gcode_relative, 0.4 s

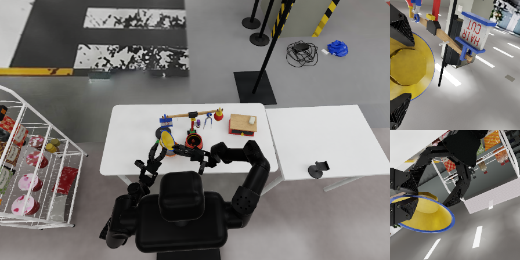R 423 55 242, 27 95 18, 41 -28 87, 3. L 449 127 268, 76 -42 50, -29 47 83, 70. Camera -103 -36 1395, 49 -3 -87, -5 -100 1

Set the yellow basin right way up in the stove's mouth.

T1 G91 G1 X0.0 Y0.0 Z0.0 A0.0 B0.0 C0.0 S0.0
T2 G91 G1 X-22.1 Y12.8 Z-13.5 A-0.1 B-0.2 C0.0 S71.3
